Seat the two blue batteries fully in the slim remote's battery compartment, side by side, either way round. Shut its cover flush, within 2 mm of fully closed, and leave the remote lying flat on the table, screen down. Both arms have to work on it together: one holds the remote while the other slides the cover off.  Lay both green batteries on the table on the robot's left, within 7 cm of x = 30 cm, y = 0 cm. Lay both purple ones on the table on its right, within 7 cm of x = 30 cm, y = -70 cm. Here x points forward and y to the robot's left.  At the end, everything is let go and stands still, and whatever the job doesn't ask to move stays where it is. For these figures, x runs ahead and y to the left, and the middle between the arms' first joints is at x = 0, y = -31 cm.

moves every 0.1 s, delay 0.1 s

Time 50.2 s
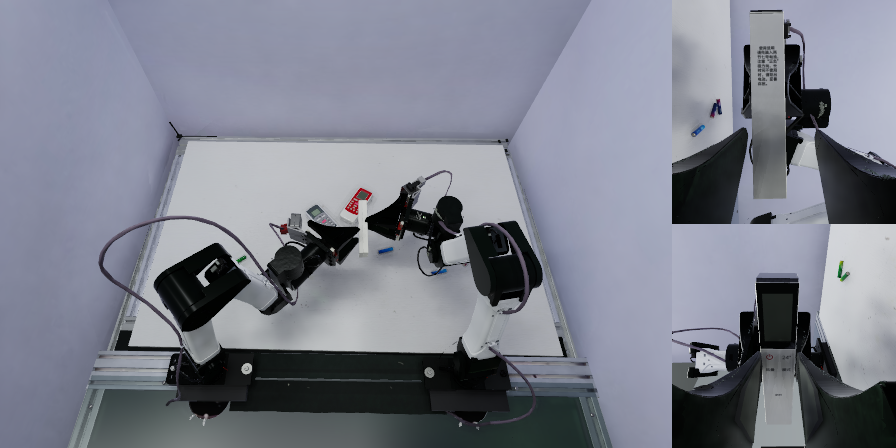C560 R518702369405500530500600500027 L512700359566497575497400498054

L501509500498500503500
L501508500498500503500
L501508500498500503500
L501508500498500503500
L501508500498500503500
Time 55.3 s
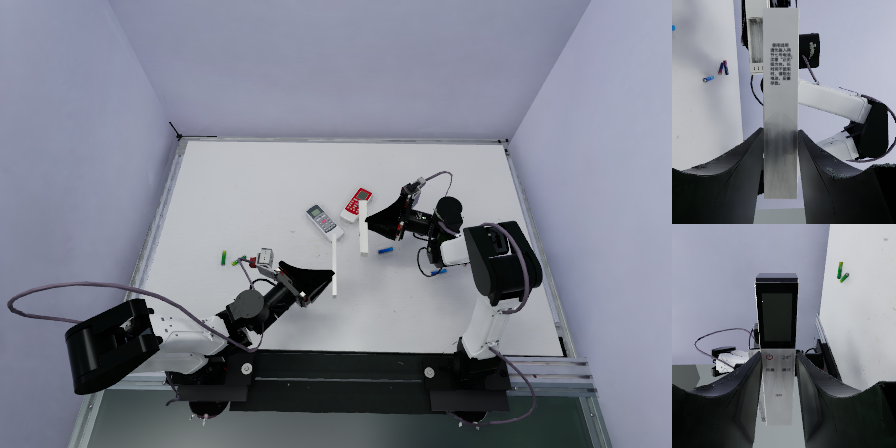C560 R518702369405500531500600499026 L493695333568497574506401491026

L454567517498503561490
L448568518498504566490
L444562516498506568490
L439560513499507569490
L436557512500508569490
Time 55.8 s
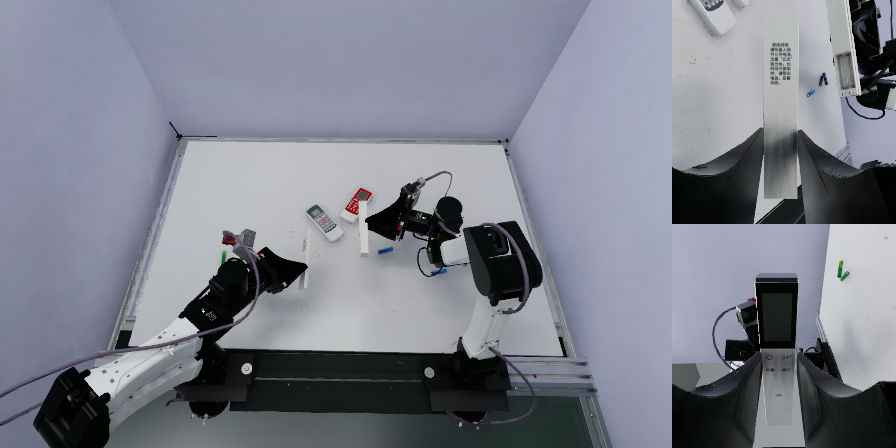C560 R518702368405500530500600499026 L475710341557537574567427485026

L435551513501507565490
L435545515503506562490
L442539517504504552490
L448534519506502545490
L461529518506499530490
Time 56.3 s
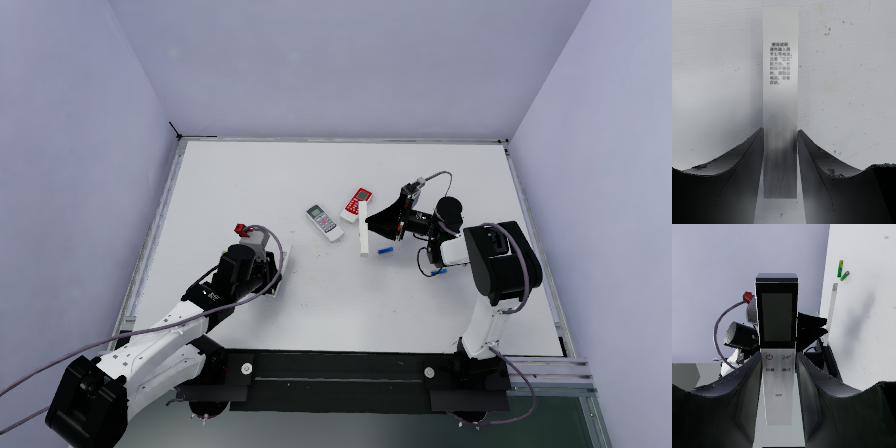C560 R518702368405500530500600499026 L459727343535565568594477474026

L471529515506497520490
L479525513505495512490
L484517513505493507490
L488508516506493504490
L489505515506493503490
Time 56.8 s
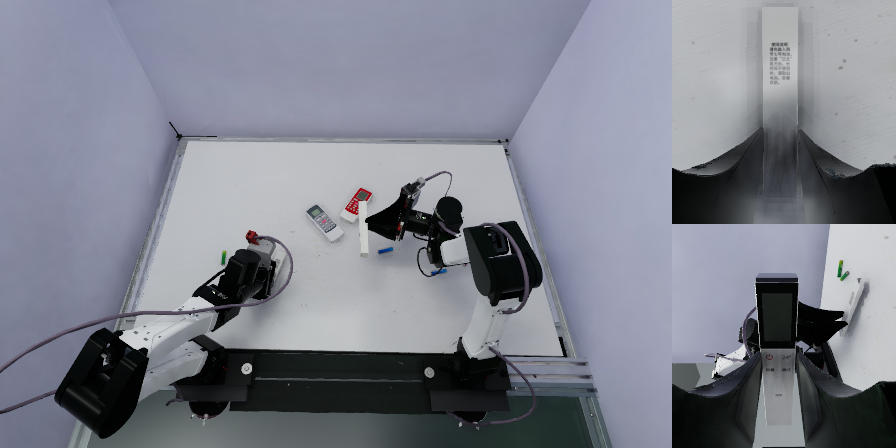C560 R518702368405500530500600499026 L454738343525569567595495469027

L488504513505493504490
L487503511504492504490
L487501510504492504490
L486501509503492504490
L486503508502493504490
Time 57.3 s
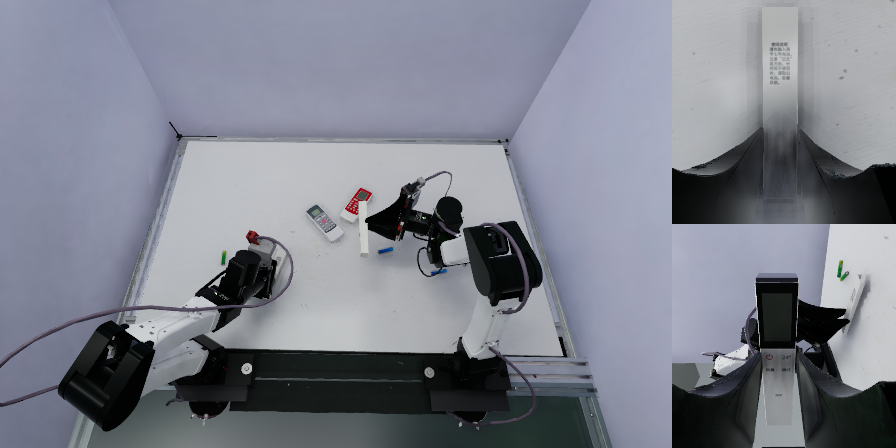C560 R518702368405500530500600499026 L454739345526567569595496469027

L486503507502493504490
L488502506501493504490
L490501504501495503490
L494500503501497502490
L497499502
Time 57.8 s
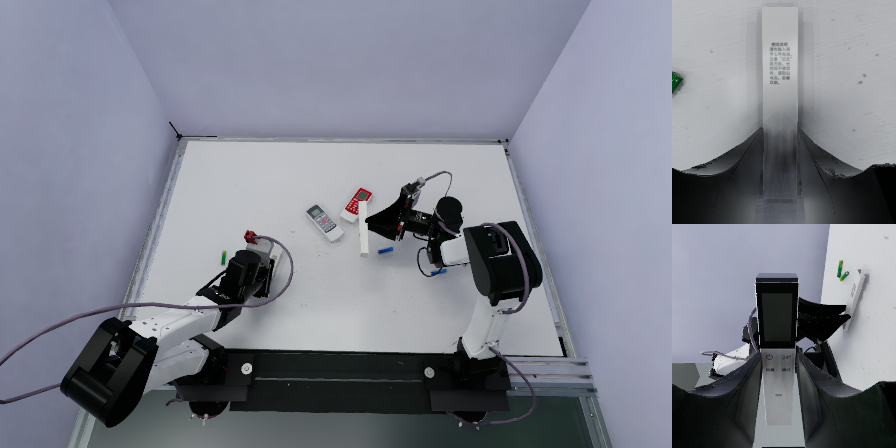C560 R518702368405500530500600499026 L451740346520567571596499474027

hold
hold
hold
hold
L501500500500500499529
L501500500500500499529
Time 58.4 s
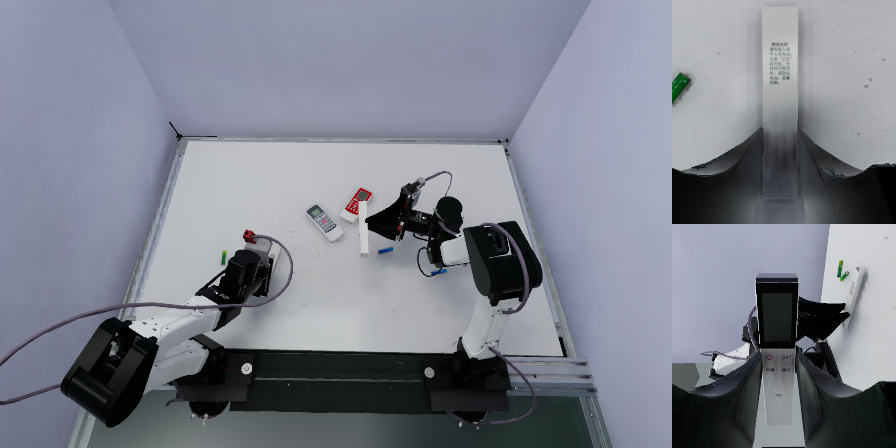C560 R518702368405500530500600499026 L450739347519567572597500475027

L501500500500500500527
hold
hold
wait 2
L498499492495500501500
L494497485491500503500
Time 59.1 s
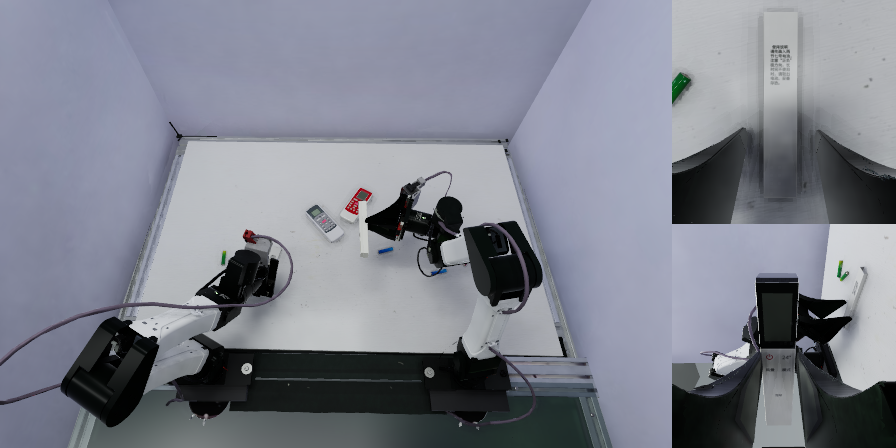C560 R518702368405500530500600499026 L450739347518567572597500475054

L505476488492502497500
L519454496496505489500
L537439506496506475500
L547438508492507464500
L552448508485507455500
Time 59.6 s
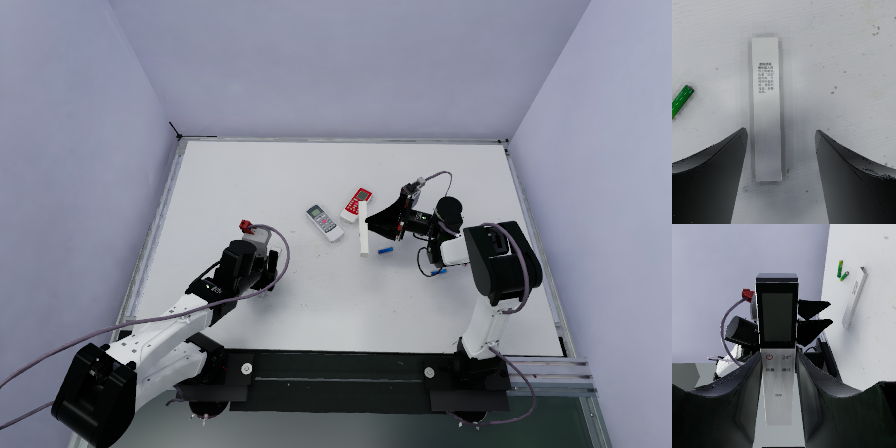C560 R518702368405500530500600499026 L456724349530564571595486472054

L559452509481509448500
L563453509479511444500
L566446512481512440500
L565442513483512440500
L562439513485511441500
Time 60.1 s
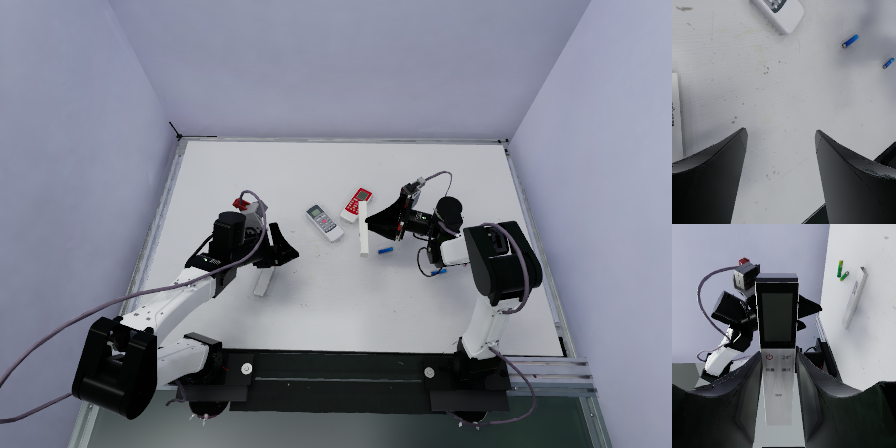C560 R518702368405500530500600499026 L474715354567551554568429482054

L557439513487511444500
L552440512489510447500
L548451508492509454500
L548462502493510460500
L545474497496509470500
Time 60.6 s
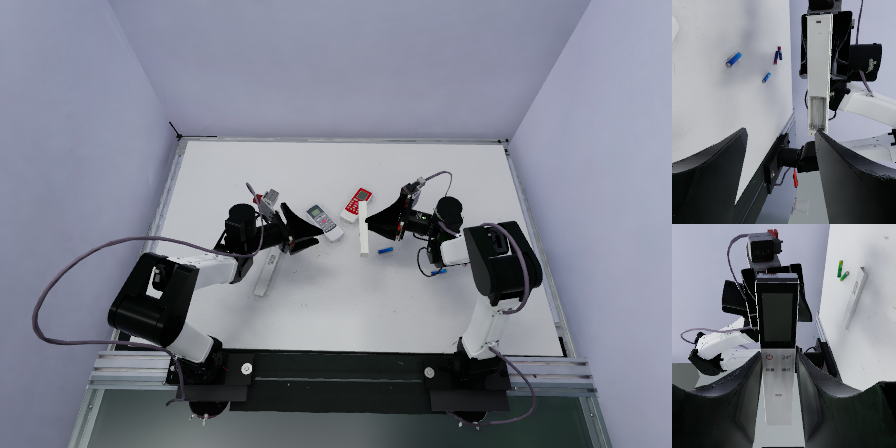C560 R518702368405500530500600499026 L492706361588516544519402498054

L542482495497508478500
L533480496501506485500
L526478500504503490500
L514478504505501493500
L508483505504500495500
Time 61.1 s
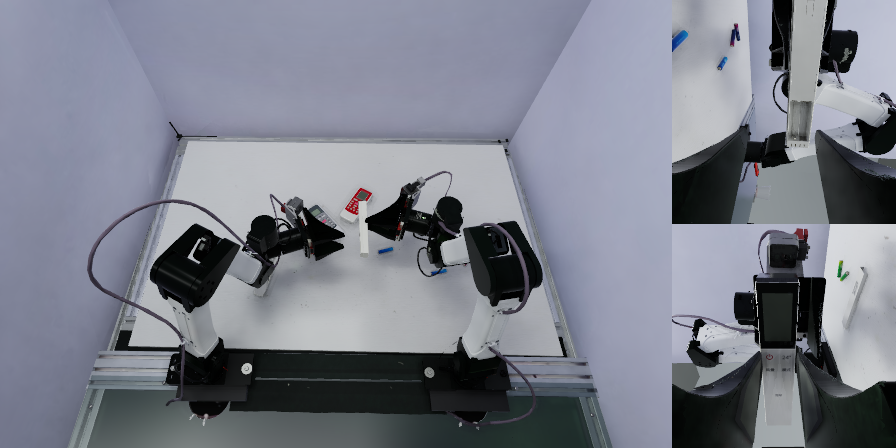C560 R518702368405500530500600499026 L504706358593505536504400504054

L505487505503500497500
L504490504503500497500
L504490503503501498500
L504491503503501498500
L504492502
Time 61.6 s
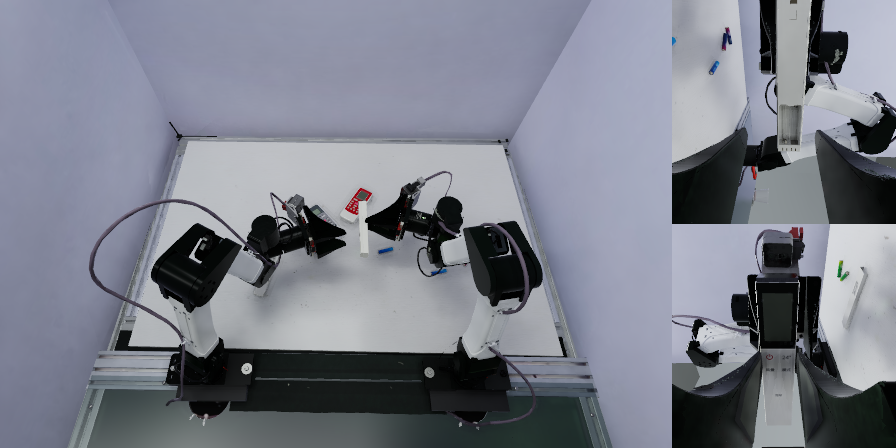C560 R518702368405500530500600499027 L504704359593502537501400502054

L503495500
L502498499
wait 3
L507501501499500500500
L515502502498499501500
L521502501
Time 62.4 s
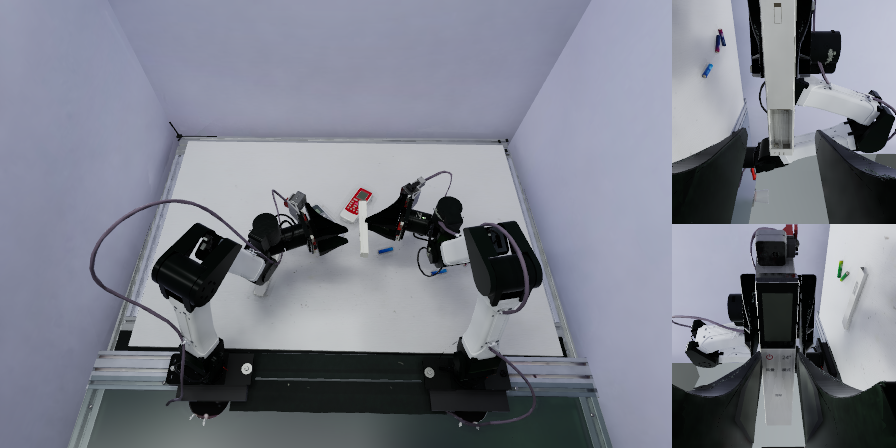C560 R518702368405500530500600499027 L506702359593500536500400500054

L521504502498499501500
L516506503497498502500
L512508505497498502500
L510507504497498502500
L510506504498498502500
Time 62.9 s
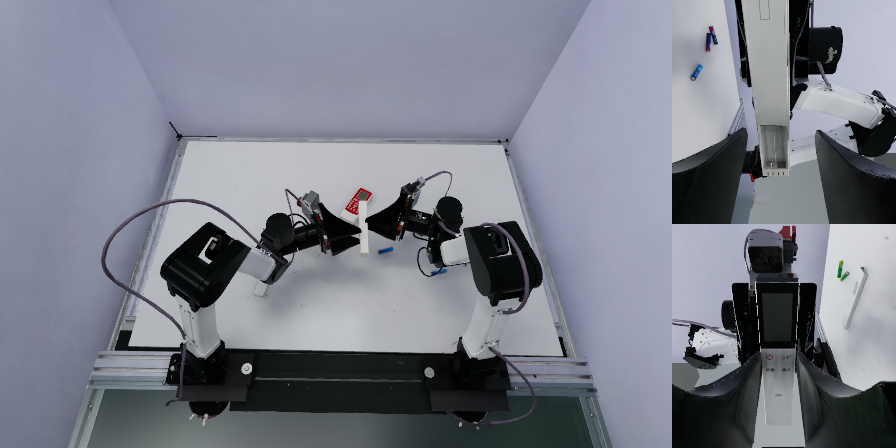C560 R518702368405500530500600499027 L514701358594498534499400499054

L507507503497498502500
L503507503497498502500
L500508503497498502500
L499508504497498502500
L499507503497499502500
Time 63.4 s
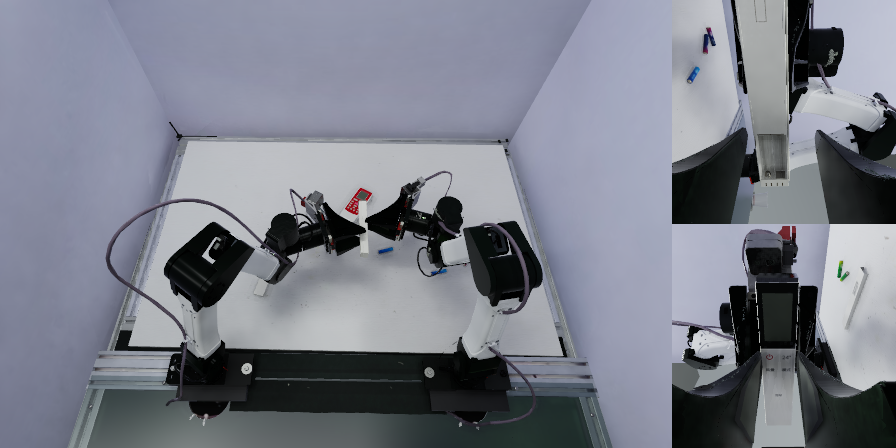C560 R518702368405500530500600499027 L516701359594498535499400499054

L499507503498499502500
L499505502
L499504502
L499502502
hold
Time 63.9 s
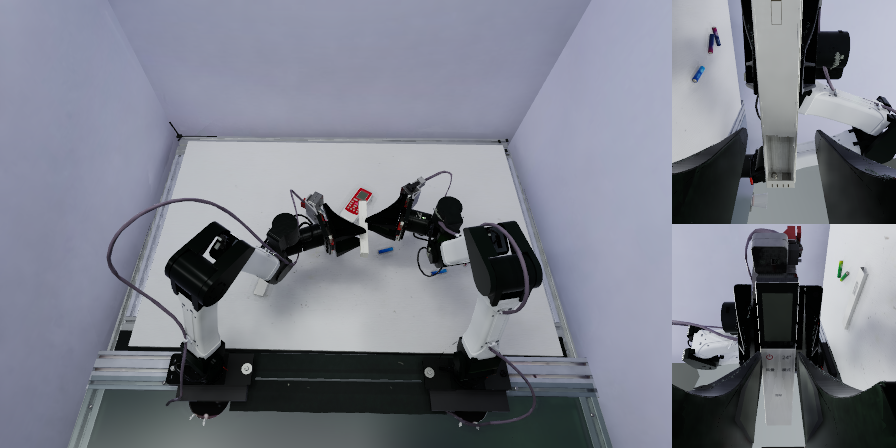C560 R518702368405500530500600499027 L516702359594501535500400501054

hold
hold
hold
L500500500501500500460
L500500500500500500460
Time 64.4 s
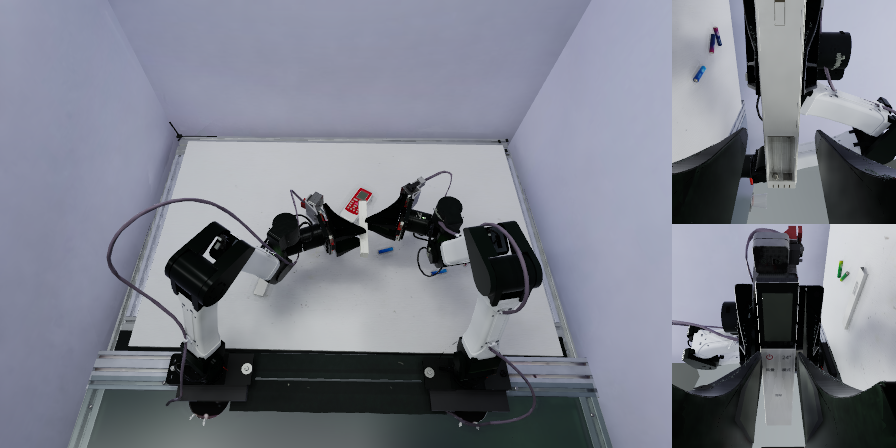C560 R518702368405500530500600499027 L516703359594501535501400501048

L500500500500500500460
L500500500500500500475
L500500500500500500475
L500500500500500500475
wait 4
R500500500500500500516
R500500500500500500516
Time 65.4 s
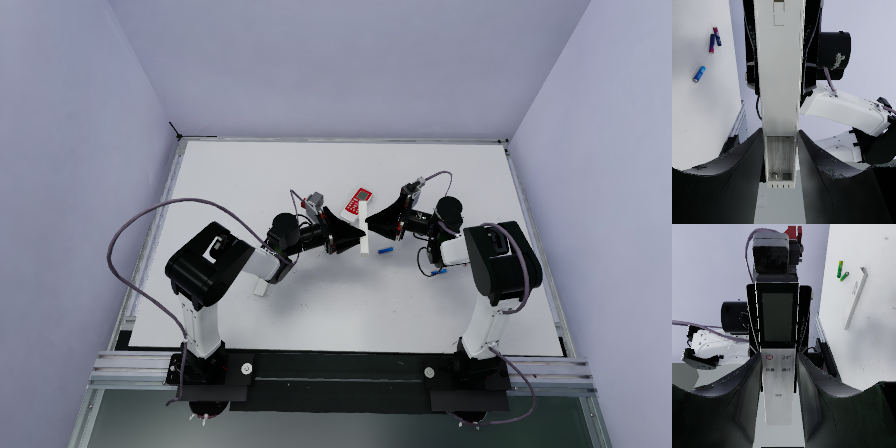C560 R518702368405500530500600499026 L516703359594501535500400501026

R500500500500500500516
hold
hold
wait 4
R508504497498498499500 L492511497499501505490
R516509495496496498500 L484524495497502510490
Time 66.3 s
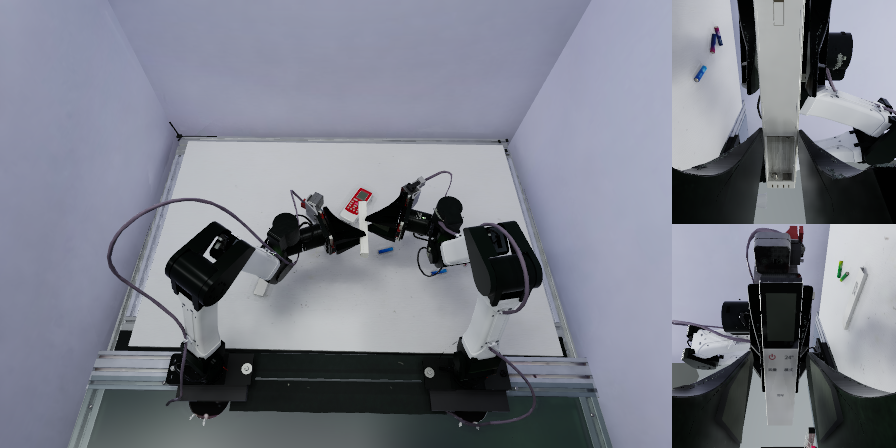C560 R518702368405500530500600500042 L516703359594501535501400502026

R533514498495501494500 L475528491499502518490
R548518503494507492500 L467529487501502525490
R549521501490513486500 L470528479502503534490
R541528493484515482500 L477525473504506539490
R533540483474519475500 L479534467501507547490
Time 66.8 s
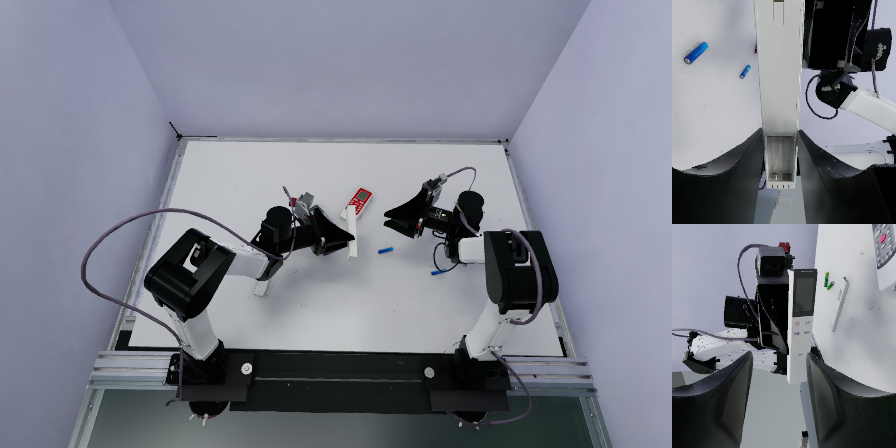C560 R533701371408508539509600500042 L508709358589525537527404498026

R532551479467524470500 L478543467499506553490
R539560473460530464500 L475547461498506559490
R546564466455534460500 L468548457497506564490
R552561463455537457500 L467543457499507565490
R556554464457539454500 L466537460501507564490
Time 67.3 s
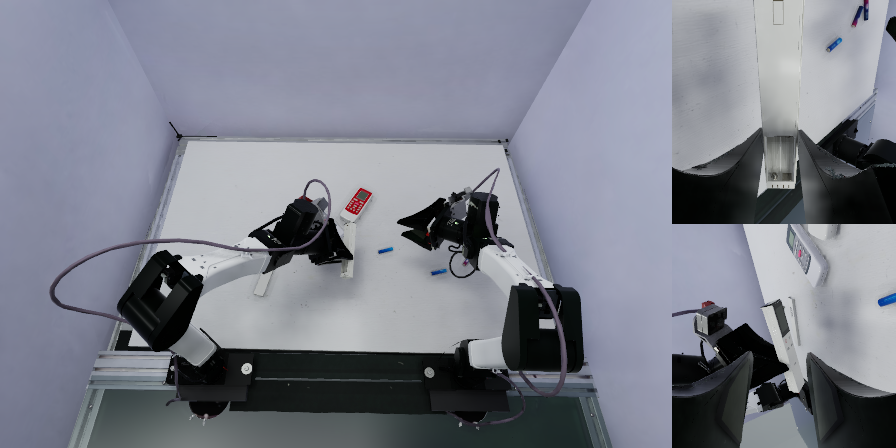C560 R544708365436551558536586464042 L507718347562571533577437489026

R557549464459540452500 L474537465503507558490
R557546462460540452500 L481540469503507554490
R558543461462541453500 L482544476502505544490
R559539462464541453500 L484542483502504534490
R553539468467537456500 L479537490501501522490
